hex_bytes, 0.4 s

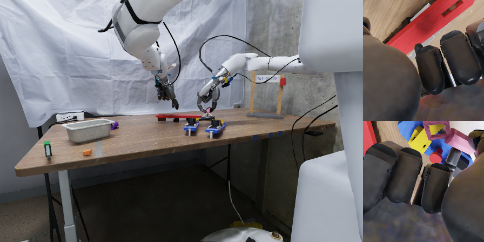R 132 145 951, 17 98 7, 94 -14 -31, 14, tips -65 -153 217, -65 -175 218, -31 -144 124, -10 -148 122, 4 -150 111. L -45 131 1018, 14 99 5, -30 0 95, 66, tips -61 124 229, -59 203 230, -23 143 133, -3 147 129, 11 154 117. Camera 228, 0 20 98, 100 0 0

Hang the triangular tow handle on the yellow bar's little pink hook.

7E678287B9F46F676DFFF80080080080080080080080080080080080080080080080080080080080080046E800800800800800800800800800800800800800800800
